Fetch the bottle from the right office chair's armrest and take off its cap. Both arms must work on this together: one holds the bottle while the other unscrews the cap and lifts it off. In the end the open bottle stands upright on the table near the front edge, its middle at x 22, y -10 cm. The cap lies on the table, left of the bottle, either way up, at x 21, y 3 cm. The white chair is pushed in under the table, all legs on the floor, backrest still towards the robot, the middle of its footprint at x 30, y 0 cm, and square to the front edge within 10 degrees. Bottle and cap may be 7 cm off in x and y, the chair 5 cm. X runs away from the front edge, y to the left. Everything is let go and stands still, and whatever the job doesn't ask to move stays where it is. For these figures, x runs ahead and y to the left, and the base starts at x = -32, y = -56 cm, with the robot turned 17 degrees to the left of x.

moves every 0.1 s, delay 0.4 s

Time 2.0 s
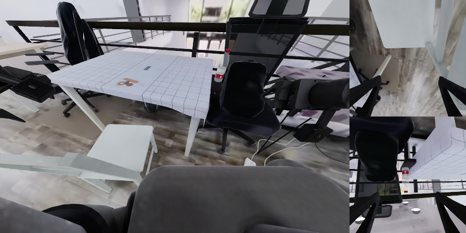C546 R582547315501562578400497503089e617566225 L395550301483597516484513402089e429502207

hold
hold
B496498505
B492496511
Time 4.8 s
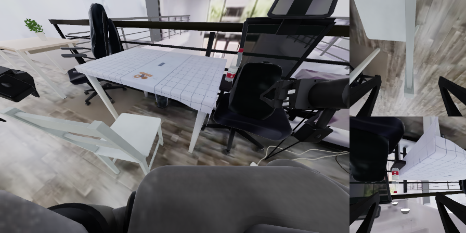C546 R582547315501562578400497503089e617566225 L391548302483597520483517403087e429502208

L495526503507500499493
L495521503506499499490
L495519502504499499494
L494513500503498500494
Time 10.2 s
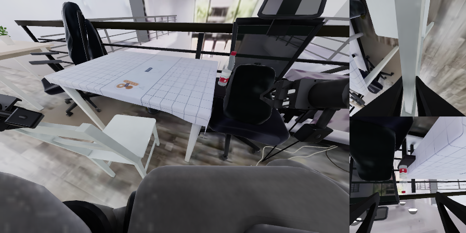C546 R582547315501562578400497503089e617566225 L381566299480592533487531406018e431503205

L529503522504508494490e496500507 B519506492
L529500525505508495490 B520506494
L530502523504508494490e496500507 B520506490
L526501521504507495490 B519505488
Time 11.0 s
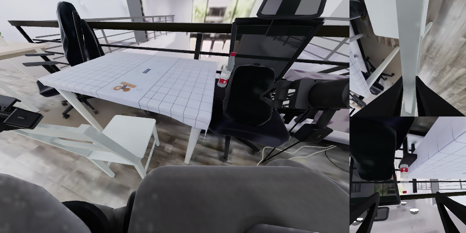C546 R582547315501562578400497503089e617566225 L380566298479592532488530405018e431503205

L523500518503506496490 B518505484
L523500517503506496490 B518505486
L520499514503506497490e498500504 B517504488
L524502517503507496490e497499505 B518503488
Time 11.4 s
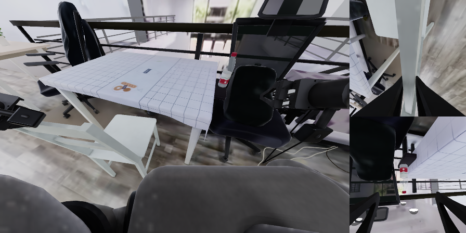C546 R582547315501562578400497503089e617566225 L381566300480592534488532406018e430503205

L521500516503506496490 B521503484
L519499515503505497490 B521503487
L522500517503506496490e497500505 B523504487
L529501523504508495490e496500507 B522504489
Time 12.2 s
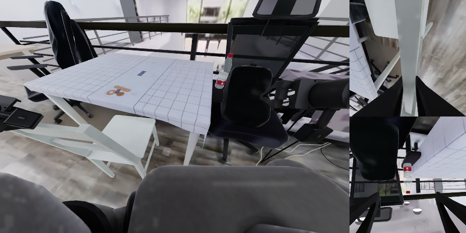C546 R582547315501562578400497503089e617566225 L380566298479593532488530405018e431503204

L523501515503505495490e498500503 B521504476
L519500512502505496490 B521504478
L519500513502505497490 B520504481
L525500518504506495490e497500505 B521504481
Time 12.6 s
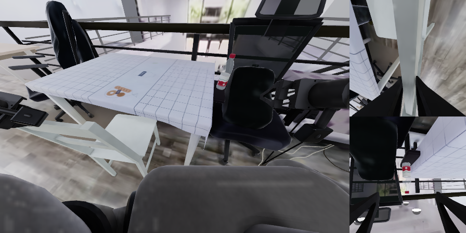C546 R582547315501562578400497503089e617566225 L382566301481592534486532406018e430503207

L530501524505508494490e496500506 B518504484
L525499523505507495490 B520504482
L522499518503506497490 B518504481
L519499514503505497490 B519504480
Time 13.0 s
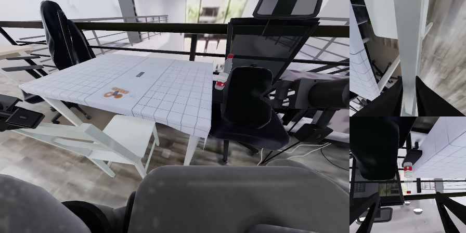C546 R582547315501562578400497503089e617566225 L381566298480593532488530405018e430503206

L519499514502505497490 B520504481
L524500517503507496490e497499505 B520505484
L530500524505508494490e496499507 B521505488
L529499525505508495490 B523505490
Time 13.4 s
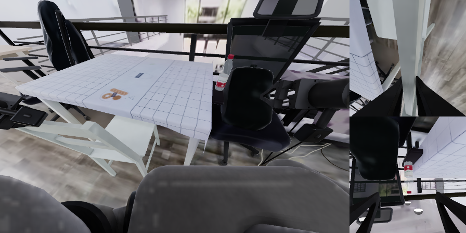C546 R582547315501562578400497503089e617566225 L382566300481592533488531406018e431503205

L529499524505508495490e496500507 B520505490
L531500526506509494490e496500507 B521505487
L526498524506507495490 B519505488
L524498520504507496490 B521505487
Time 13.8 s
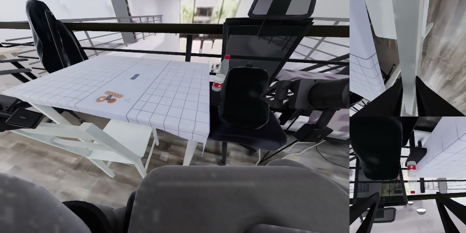C546 R582547315501562578400497503089e617566225 L380566297479593531489529405018e431503205

L522498518503507497490 B522505488
L520498514502506497490e498500504 B520505489
L521499516503506497490 B520505488
L524500518504507496490e497500505 B518504487
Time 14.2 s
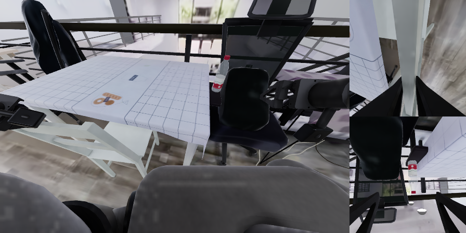C546 R582547315501562578400497503089e617566225 L382566300481592534488532406019e431503204

L521499516503506496490 B518504487
L520499515503506497490 B523505489
L521498516503506497490 B520505491
L523499518504507496490e497500505 B519504491
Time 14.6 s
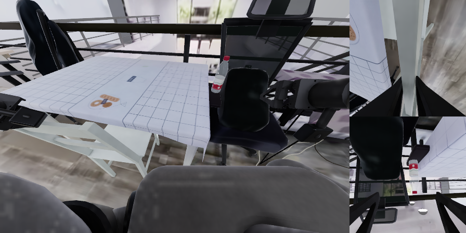C546 R582547315501562578400497503089e617566226 L382566300481592533488531406018e430503207

L528499525505508495490e496500507 B517504491
L528498527506508495490e495500507 B518504489
L525498524506507495490 B522504485
L521499517504506496490 B522504484
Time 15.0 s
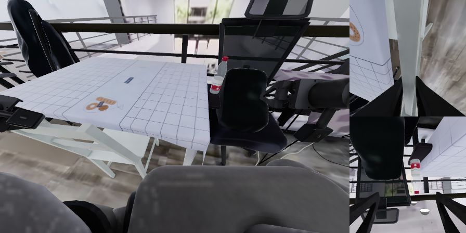C546 R582547315501562578400497503089e617566225 L381566298480593531489529405018e431503204

L519499513503505497490 B523504483
L519499513503505497490 B523504486
L520499515503506497490 B520504491
L525499520504507496490e497500506 B519504491
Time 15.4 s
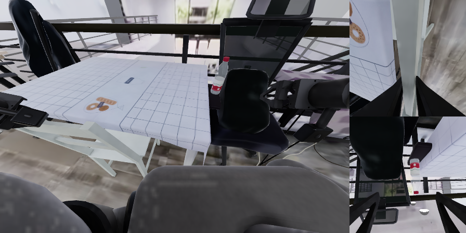C546 R582547315501562578400497503089e617566226 L382566300481592534487532406018e430503207

L528499526506508495490e496500508 B513503492
L525497524506507496490 B509503493
L522497519504506496490 B506502493
L522498517504507496490e497500505 B503502495
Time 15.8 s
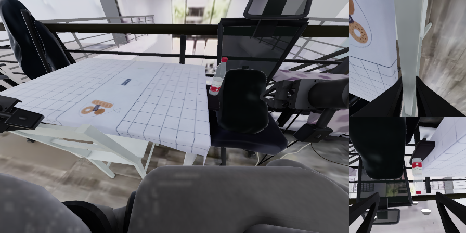C546 R582547315501562578400497503089e617566224 L381566298480593531489529405018e431503205

L520498516504506496490
L520498515503506497490
L520498515503506497490
L519498515503506497490
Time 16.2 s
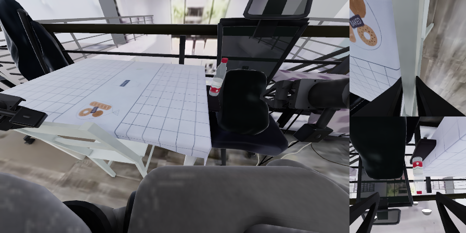C546 R582547315501562578400497503089e617566225 L382566300481592533488532406018e430503206

L515498511502504498490
L510498507502503498490
L505499503501502499528
L501499500500500500528
L501498499497500500540
L501496497493500500528
L502493498494500500518
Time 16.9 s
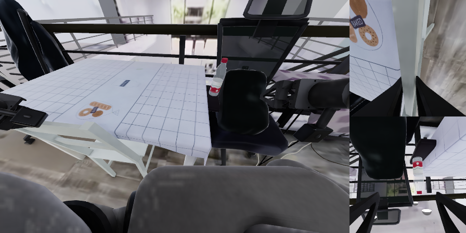C546 R582547315501562578400497503089e617566225 L382566300481592534487532406021e430503206

L501491499497501500506
L501486496496501499500
L500478497496500499500
L501471502496500500505
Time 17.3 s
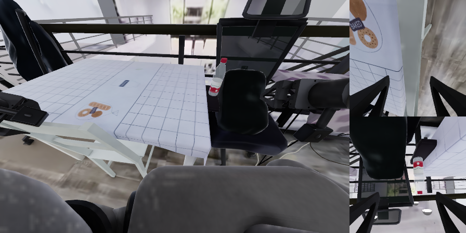C546 R582547315501562578400497503089e617566225 L383565300481594529487527405067e430502207

L503469504495501500505
L504465509495501500500
L504464511496501500500
L504467513497501499500
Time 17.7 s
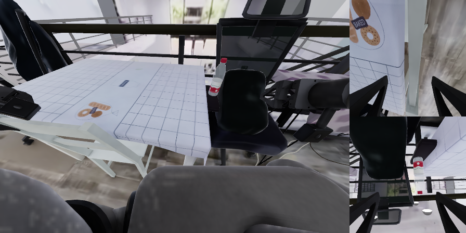C546 R582547315501562578400497503089e617566225 L383559299481595524488522403069e429502208

L504469513497501499500
L503478509
L503487506
L501494501
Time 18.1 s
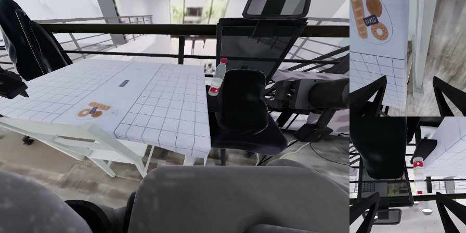C546 R582547315501562578400497503089e617566225 L383545304482597518489517402071e427500212

L501497499
L501498499
L501499499
L501499498
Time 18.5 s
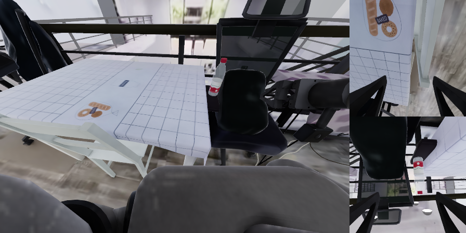C546 R582547315501562578400497503089e617566225 L384539307482597517488515402071e426500216

L501498498
L501499498
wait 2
Re500500500
R501499502e501500501
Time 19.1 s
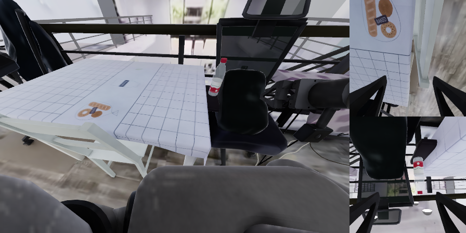C546 R582547315501562578400497503089e617566225 L384539307482597517488515402071e426500216

R502499505500501502500e501500503
R503499508500502503500e502500505
R505497510501503503500e502500507
R505496512501503503500e503500509
R506495515501503504500e503500511
R507495517501503505500e503500512
R507495518501504505500e503500512
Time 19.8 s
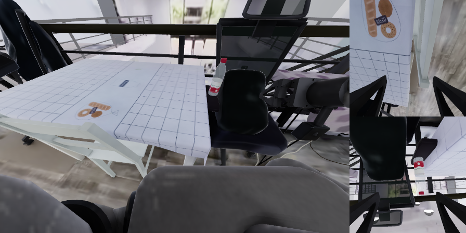C546 R583548317500563578400495505089e618566227 L384539307482597517488515402071e426500216

R507494520501504506500e503499513
R507493521501504506500e504499515
R507493523501505507500e504499516
R506492525502505507500e504498517
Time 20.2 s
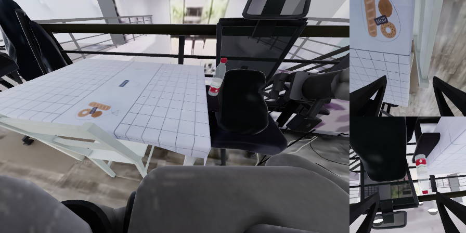C546 R585547324500563578401488509089e619566232 L384539307482597517488515402071e426500216

R505493526501505507500e504497518
R503493526501504507500e504496519
R503492527501504506500e503495520
R501492528501504506500e503494521
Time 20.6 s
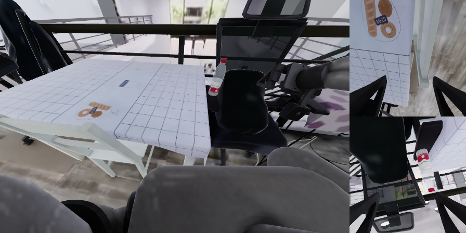C546 R588546333499563577403480515089e621565238 L384539307482597517488515402071e426500216

R499491528501505506500e503493522
R497491528501505505500e502491522
R494491528501504505500e502490522
R492492528501503504500e501488522
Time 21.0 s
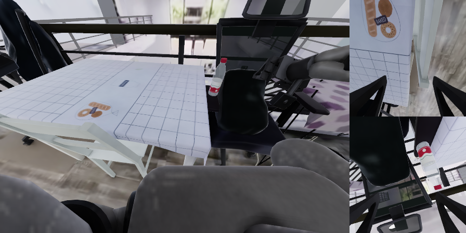C546 R588546344498564577406472521089e622563246 L384539307482597517488515402071e426500216

R490491527501503504500e500487522
R488491526501504503500e500486521
R486491525501504502500e499484521
R484492523501503501500e498483520
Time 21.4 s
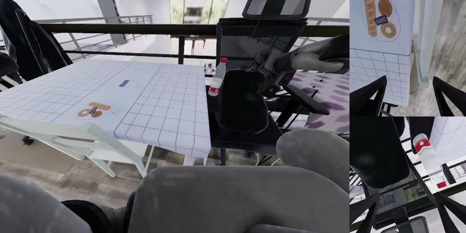C546 R586546355498565576410466527089e623560254 L384539307482597517488515402071e426500216

R482492521501502500500e498482519
R481491520502502500500e497481518
R480491518502503499500e496480517
R479491516502503498500e496479516
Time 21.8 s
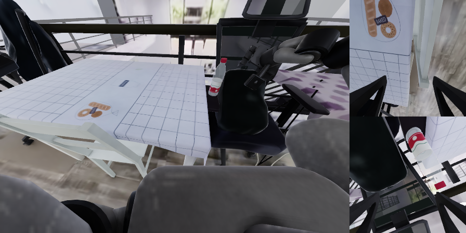C546 R580546365500567575412464532089e622554262 L384539307482597517488515402071e426500216

R479492513503502497500e495479514
R480492511503502496500e495478512
R479494508503502496500e494478510
R478494506504501496500e494477509
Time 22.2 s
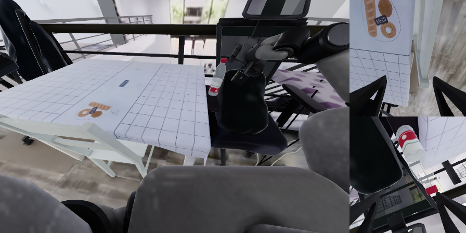C546 R572546372503567574413465535089e621547269 L384539307482597517488515402071e426500216

R480493504505501495500e494477507
R481495502505501494500e493477506
R482495500505501494500e493477504
R483495498505501494500e492478503
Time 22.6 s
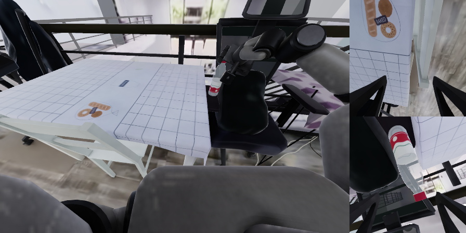C546 R564547376510565575412470537089e619538273 L384539307482597517488515402071e426500216

R485495497506500493500e493478501
R487496496506500493500e493479500
R489497495506500493500e493480498
R490496494507500493500e493480497
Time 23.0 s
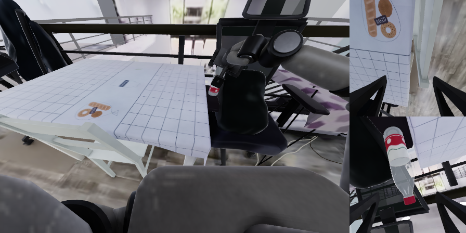C546 R557549375517561578410476537089e616530274 L384539307482597517488515402071e426500216

R492497492507500493500e493481496
R493497492506499493500e494482495
R495497492506499494500e494483494
R496497491506499494500e494484493
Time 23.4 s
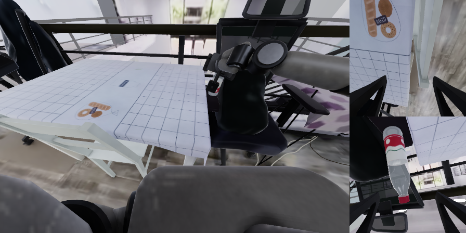C546 R553551372523553581408484537089e613522274 L384539307482597517488515402071e426500216

R498498491506499494500e494485493
R499497491506499494500e495486493
R499498492506499495500e495487493
R500498492505499495500e495488493
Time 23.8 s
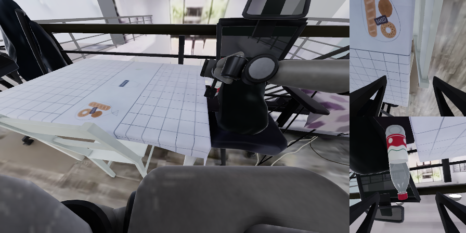C546 R551552368527546585407490535089e611516272 L384539307482597517488515402071e426500216

R500498492505498496500e496490493
R500496493505498496500e497491493
R501498493504499496500e497492494
R502498494503499497500e497493495
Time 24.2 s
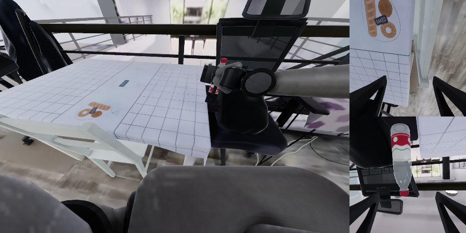C546 R552554364530538587406496534089e609511269 L384539307482597517488515402071e426500216

R501498496503499498500e497494496
R500497497503499498500e498495497
R500497498e498496498
R499497499e499497499
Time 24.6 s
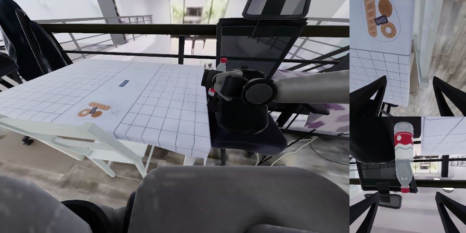C546 R553555360530533589405499532089e608508267 L384539307482597517488515402071e426500216

R499498500e499499500
hold
hold
hold
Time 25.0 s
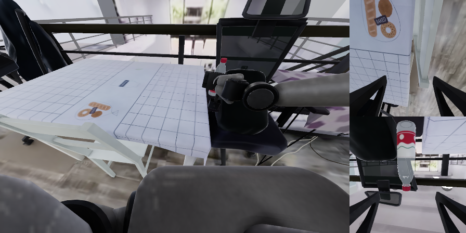C546 R553554359531530590405500532089e608507265 L384539307482597517488515402071e426500216

hold
R502503506
R505506512
R512515525
R515524535
R518528541
R516528541
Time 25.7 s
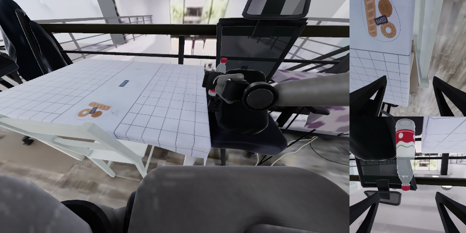C546 R554555362530529591405500532089e607508267 L384539307482597517488515402071e426500216

R513525539
R512522537
R509516532
R508513528
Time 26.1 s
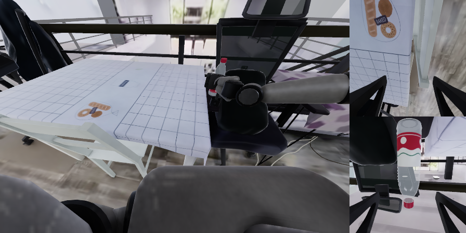C546 R562564377531529591405500532089e606513274 L384539307482597517488515402071e426500216

R505509522
R504507518
R502505511
R501505507
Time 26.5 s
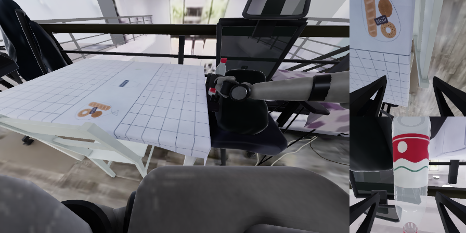C546 R567569391531529591405500532089e604518281 L384539307482597517488515402071e426500216

R499505502499500500460
R499504501499500500460
R500504500499500500460
R501504499499501500460
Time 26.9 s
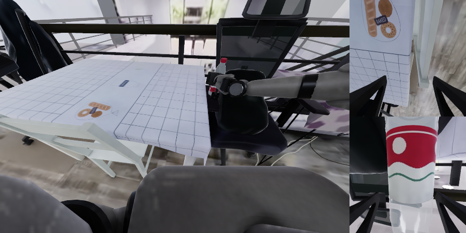C546 R568569397530529591405500532089e602520284 L384539307482597517488515402071e426500216

R500504499499501500460
R500504499499500500460
R500503499
R500503499
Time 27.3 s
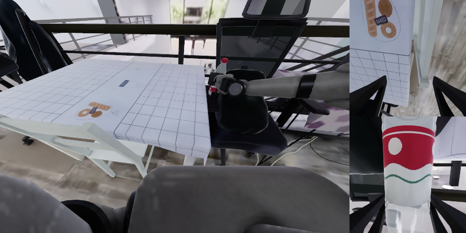C546 R568570397530529591405500531061e602521284 L384539307482597517488515402071e426500216

R500503499
R501502500
hold
R501494500e500493500 L500493500e500493501
R501486500e500486500 L500486500e500486501
R500480500e500481500 L499486499e499482500
R499474502e502478502 L498493496497499500500e497481499
R499470502e502475502 L500486499e496477499
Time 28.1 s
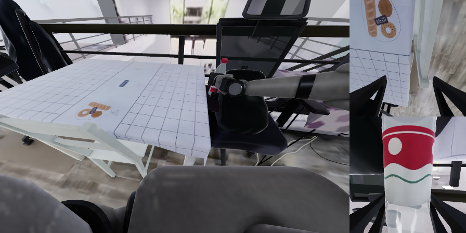C546 R568570397530530591405500532061e602520284 L384536307482597518488516402071e426498216

R498465504e502474503 L501478500e496476497
R498469505504500500490e502479503 L500488499e495482497
R498470504503500501490e502479503 L500482502e495481499
R499471503e502478502 L499480502e496480499
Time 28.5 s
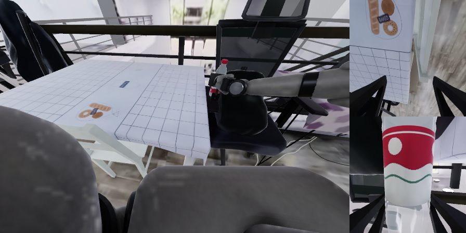C546 R568571395531533589405502532061e602519284 L384533307481597518488515402071e427496217

R500466503e502474502 L498477501e496477499
R499463504504500500490e502473502 L499480500e496477499
R499462504504500500490e502472502 L500484499e495476498
R499463504503500501490e502472502 L499474502e496474499
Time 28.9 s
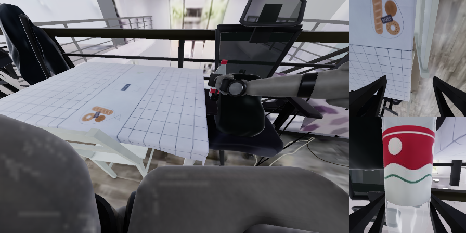C546 R568572395531533589405502532061e602519284 L384535307481597517487515402071e427497216

R499463504503500500490e502473502 L499476500e496475498
R499470504504500500490e503479502 L500492498e495482498
R499471504503500500490e502479502 L501483503e495482499
R500471503e502478502 L499479502e496480499
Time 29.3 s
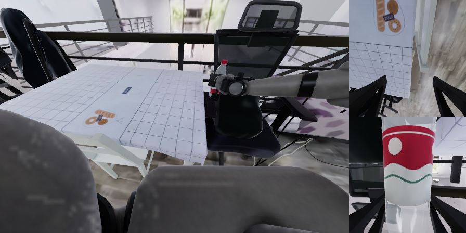C546 R568571395531533589405502532061e602519284 L384532307480596519487517402071e427497217

R499466503503500500490e503475502 L499483499e496477498
R499469504504500500490e503479502 L500493498e495482498
R500470504503500501490e502479502 L500482502e495481499
R500470503e502478502 L499478502e496480498
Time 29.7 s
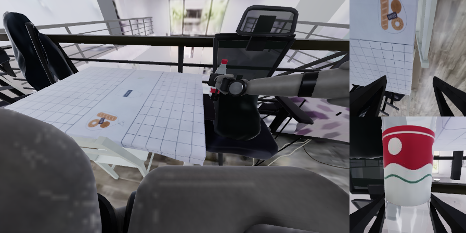C546 R568571395531533589405502532061e602519284 L384531307480596519487517402071e427496216

R500466503503500500490e502475502 L499477501e496477499
R499463504504500500490e502473502 L499480500e496477499
R498463504504500500490e502472502 L500483499e495476498
R499468504503500501490e502477502 L500479503e496479500
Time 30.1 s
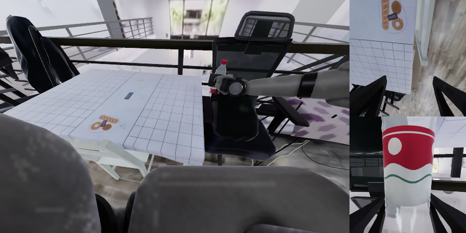C546 R568572396531533589405502532061e602519284 L384535306481597517487515402071e427497216

R499475504504500500490e503485502 L499488501e496487498
R499482504503500500490e503490503 L500506497e494493498
R500485503e503492502 L501499503e495494500
R500486502e502493501 L500486506e497495499
